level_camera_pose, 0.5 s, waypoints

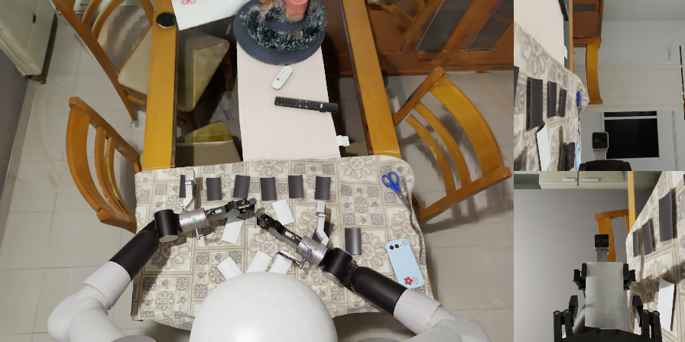R 7 1129 318, -85 0 53, 0 100 0, 68. L -20 1128 361, 97 -1 26, -1 -100 0, 47. Camera 1243, 0 92 38, 100 0 0
R502782329415500553500600500068 L495782340597499526499400500047

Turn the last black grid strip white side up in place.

R500782331415500553500600500042 L495783340597500526500400500043
